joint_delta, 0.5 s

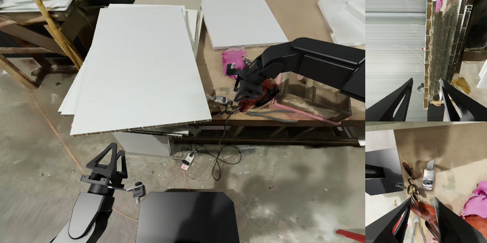R joints -64 38 82 -70 -58 47 49, 596 -183 79, 5 33 -94, 99 -15 0, 49. L joints -39 -30 -17 120 -79 16 -21, 351 207 133, 99 -15 0, 0 0 -100, 56. Torso joints 40. Base. Camera 219 25 524, 50 0 -87, 0 -100 0

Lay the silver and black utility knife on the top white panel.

R500452500524485462520499 L500500500500500500500501 B500500501
